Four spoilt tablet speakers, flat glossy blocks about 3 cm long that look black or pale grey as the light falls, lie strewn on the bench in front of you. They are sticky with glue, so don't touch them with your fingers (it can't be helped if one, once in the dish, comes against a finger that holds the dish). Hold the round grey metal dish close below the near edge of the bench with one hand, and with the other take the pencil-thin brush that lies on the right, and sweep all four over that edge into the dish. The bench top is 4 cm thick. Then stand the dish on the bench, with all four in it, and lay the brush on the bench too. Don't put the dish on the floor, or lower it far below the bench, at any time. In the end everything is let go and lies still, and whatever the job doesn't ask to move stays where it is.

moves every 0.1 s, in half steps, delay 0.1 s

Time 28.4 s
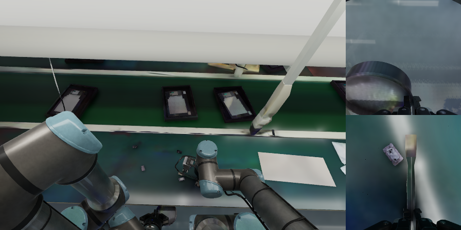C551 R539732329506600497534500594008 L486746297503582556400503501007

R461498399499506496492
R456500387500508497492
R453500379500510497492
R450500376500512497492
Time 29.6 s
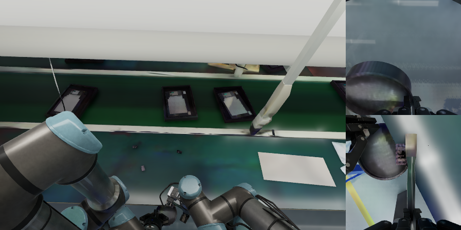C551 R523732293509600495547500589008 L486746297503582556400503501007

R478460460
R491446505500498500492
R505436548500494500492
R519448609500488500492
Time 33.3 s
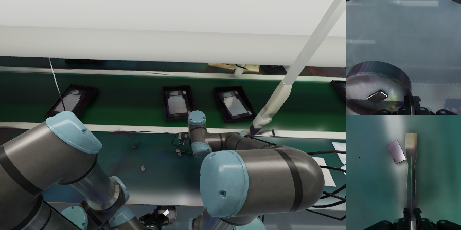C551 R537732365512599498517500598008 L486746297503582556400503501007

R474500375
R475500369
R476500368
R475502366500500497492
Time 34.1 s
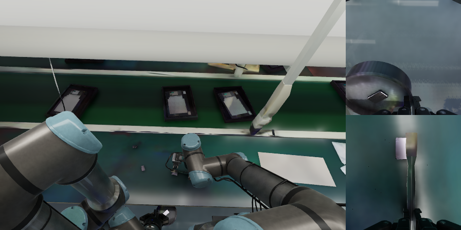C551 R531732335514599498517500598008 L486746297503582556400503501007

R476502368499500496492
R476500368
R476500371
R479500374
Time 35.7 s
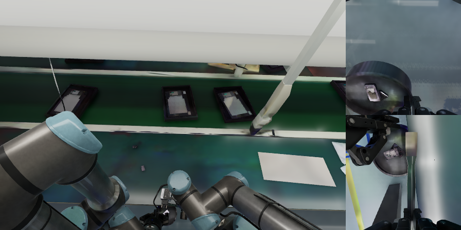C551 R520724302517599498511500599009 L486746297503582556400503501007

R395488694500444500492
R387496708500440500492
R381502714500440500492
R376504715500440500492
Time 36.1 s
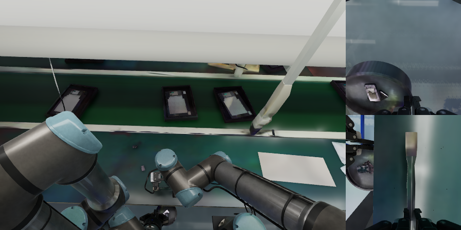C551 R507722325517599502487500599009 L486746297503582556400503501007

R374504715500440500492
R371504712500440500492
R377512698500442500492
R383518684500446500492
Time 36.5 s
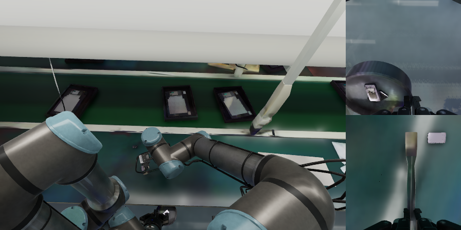C551 R492723351516599506463500593008 L486746297503582556400503501007

R412534637500460500492
R441546592500472500492
R466540552500484500492
R484530527500492500492
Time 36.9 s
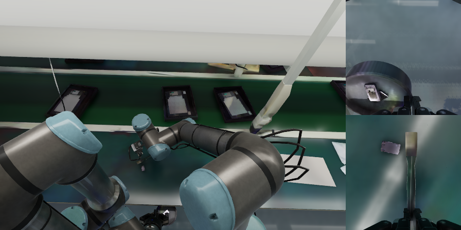C551 R482726366515599509449500586008 L486746297503582556400503501007

R493518513
R497510506
R499506501
hold
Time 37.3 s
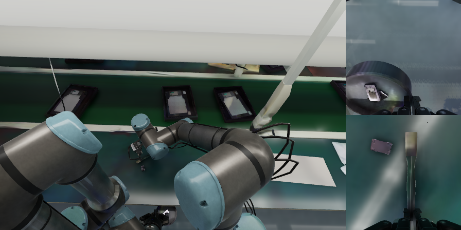C551 R481729368514599509447500585008 L486746297503582556400503501007

hold
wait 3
R499506496501498499492
R499514493
R505518485503496497492
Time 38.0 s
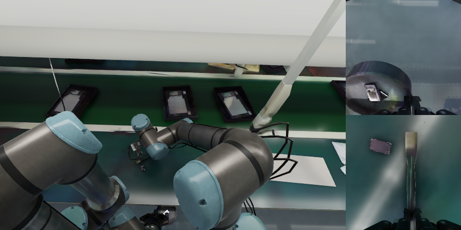C551 R481729368515598509447500585008 L486746297503582556400503501007

R508520479
R515516466502494496492
R521512458502494496492
R531506446502488496492
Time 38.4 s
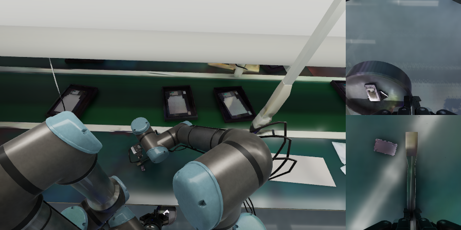C551 R482732365516598510446500584009 L486746297503582556400503501007

R537500437503482497492
R548498426503480497492
R554498418503478497492
R564498411501482499492
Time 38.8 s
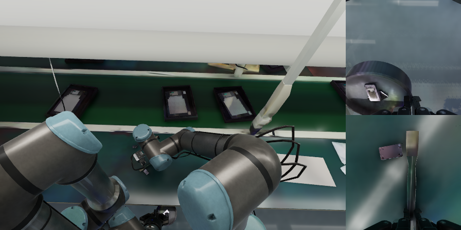C551 R487732357516598512440500580009 L486746297503582556400503501007

R570498405501486499492
R576498403501492499492
R580500398
R586500396503504497492
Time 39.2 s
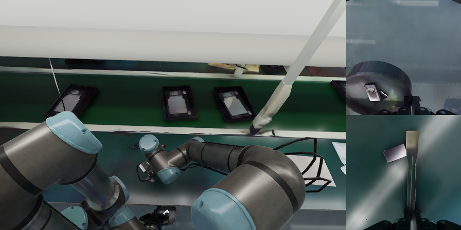C551 R495732346516598513436500577009 L486746297503582556400503501007

R589500393503508497492
R589500390503516497492
R589500387501520499492
R582500391501524499492
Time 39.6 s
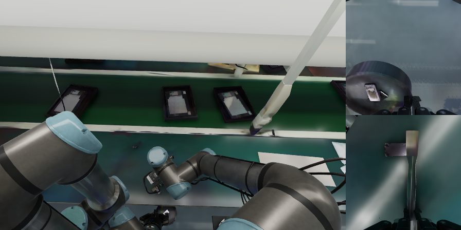C551 R506732333518597514439500579009 L486746297503582556400503501007

R576500397501526499492
R564500408501524499492
R557500418501522499492
R548500426500516500492
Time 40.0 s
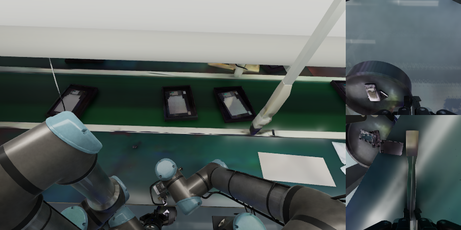C551 R514731321520597512447500585009 L486746297503582556400503501007

R541500433500510500492
R531480446
R524462458
R499448499500504500492
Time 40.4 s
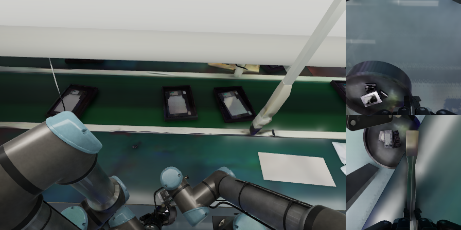C551 R519730314521597512451500587009 L486746297503582556400503501007

R477440536
R447450589500508500492
R424464628500512500492
R407480658500514500492
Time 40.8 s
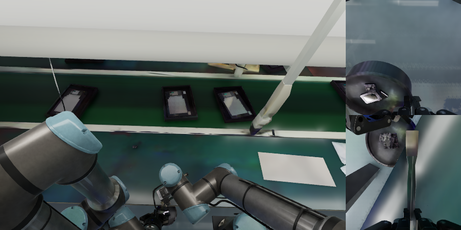C551 R517725317521597511453500588009 L486746297503582556400503501007

R399492675500516500492
R393498683500516500492
R391500687500516500492
R390502689500516500492
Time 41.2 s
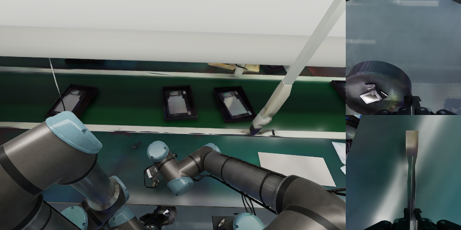C551 R505723337522597510458500591009 L486746297503582556400503501007

R390502689500516500492
R388504690500516500492
R388504690500516500492
R388502690500516500492
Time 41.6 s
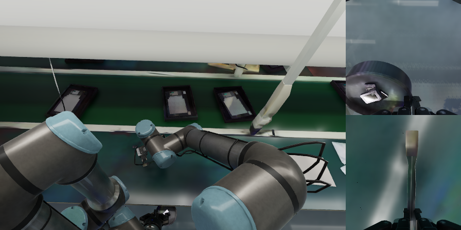C551 R490723362522597508465500594009 L486746297503582556400503501007

R390502689500516500492
R399510672500514500492
R407518658500514500492
R432532615500510500492
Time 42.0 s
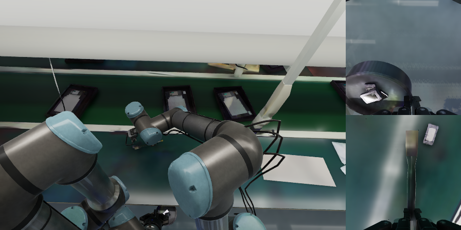C551 R477723384523597507471500596009 L486746297503582556400503501007

R454546577500508500492
R475540543
R488530522
R494518511
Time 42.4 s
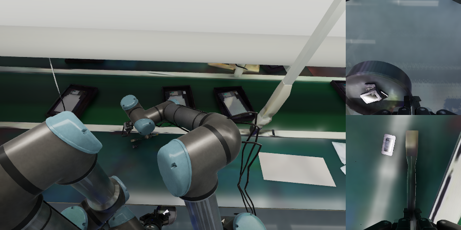C551 R472728393523597506474500597009 L486746297503582556400503501007

R497508506
R498504504
hold
hold
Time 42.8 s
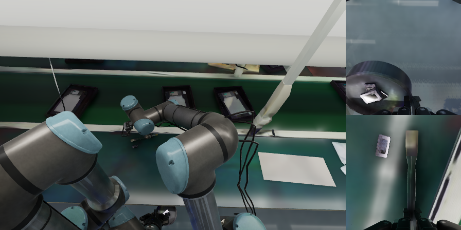C551 R472729394523597506474500597009 L486746297503582556400503501007

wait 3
R500506494 L499500496
R502514490499498499492 L499500490
R502518482 L499500484
R505522473500498497492 L500500480
R507518461502496496492 L500500477
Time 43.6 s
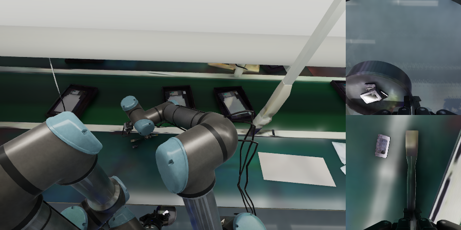C551 R472730393523597506474500597009 L486746296503582557400503501007

R510512452502492496492 L500500477
R514506442502484496492 L500500483
R517500434502476496492 L500500489
R523498423502468496492 L502500493
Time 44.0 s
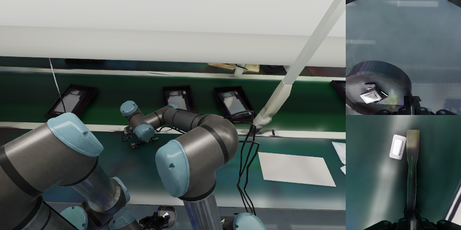C551 R473732387525597507470500595009 L486746293503582556400503501007

R527498416502464496492
R533498410503462497492
R537498406501464499492
R543498403501466499492
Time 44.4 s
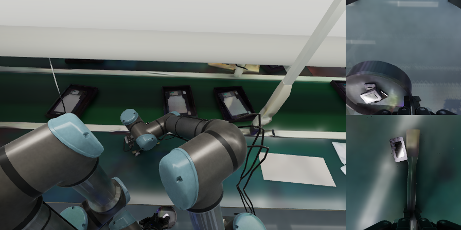C551 R476732377525596512456500590009 L486746293503582556400503501007

R549498401501470499492
R553498399501474499492
R559498399503478497492
R563498398503482497492
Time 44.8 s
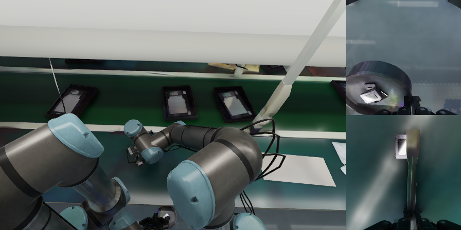C551 R482732365523596515446500584009 L486746293503582556400503501007

R566498398503486497492
R569498395502488496492
R572498395500492497492
R574498393
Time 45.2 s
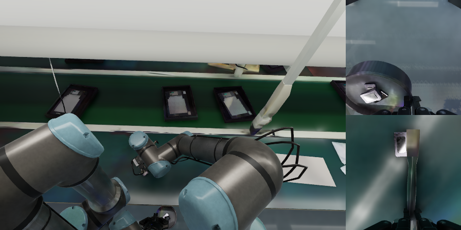C551 R490732353524596517441500581009 L486746293503583556400503501007

R576500391501498499492
R579500389501502499492
R580500387503506497492
R580500384503510497492
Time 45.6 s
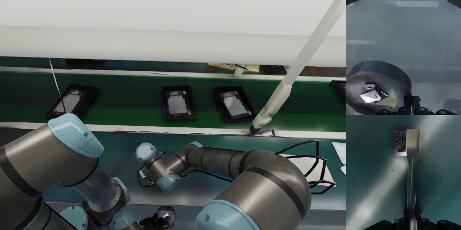C551 R498732342524595517441500580009 L486746293503583556400503501007

R580500384503512497492
R575500390501514499492
R569500395501514499492
R560500409501514499492
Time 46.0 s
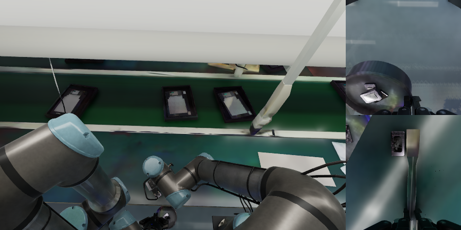C551 R508731327526595517445500584009 L486746293503582556400503501007

R551500420501514499492
R544500430500512497492
R537500437500510497492
R534500443499506499492
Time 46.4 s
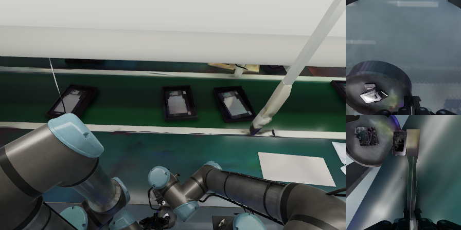C551 R514731318528595516450500587009 L486746293503582556400503501007

R529500447
R525482457
R519462465
R513448476
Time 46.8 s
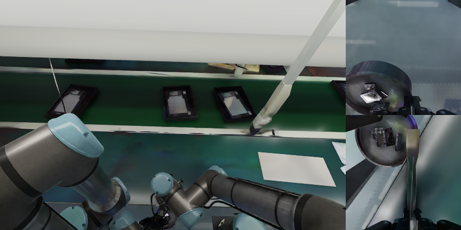C551 R517730312528595515451500587009 L486746293503582556400503501007

R507440485
R504450493
R502466496
R500480497
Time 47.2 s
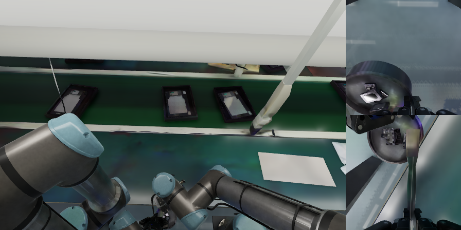C551 R518724311528595515451501587009 L486746293503582556400503501007

R500490500
R500494500
hold
hold
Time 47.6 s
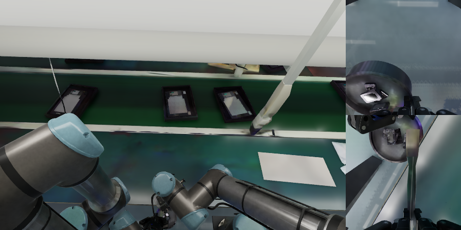C551 R518723310528595515451501587009 L486746293503582556400503501007

hold
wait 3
R513502507 L499500484
R524502516 L499500470
R552502534 L498476460
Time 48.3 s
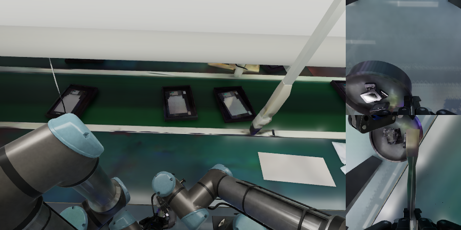C551 R519722311528595515451501587009 L486746292503582556400503501007

R577502551 L500454453
R606502573501500501492 L501416463500500497494
R628502588500498503492 L501386475
R644502598 L500364492500500494494
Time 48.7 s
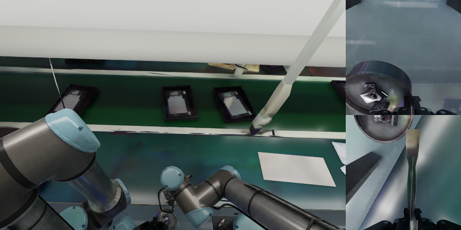C551 R528723318528595515451500587009 L486740287503582557400504501007

R653502602 L500350503
R656502602 L499376548
R658502604499498501492 L499404589
R638516589 L500440627
